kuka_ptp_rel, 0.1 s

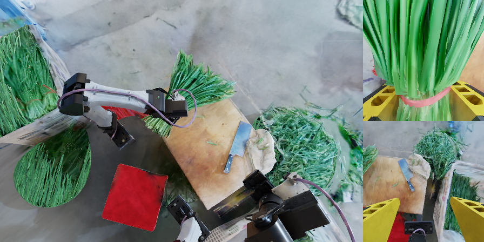R joints -12 76 98 -82 -5 -11, 276 -325 311, 51 -2 -86, 0 -100 3, 94. L joints -40 88 62 -57 -14 -49, 244 125 92, 25 10 -96, 18 -98 -6, 53. Camera 105 -113 898, 19 21 -96, 75 -66 0

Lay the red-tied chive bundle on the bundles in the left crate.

L: PTP_REL {A1 0.21, A2 -0.10, A3 -0.07, A4 -0.27, A5 0.18, A6 0.15}
L: GRIP(13.7)
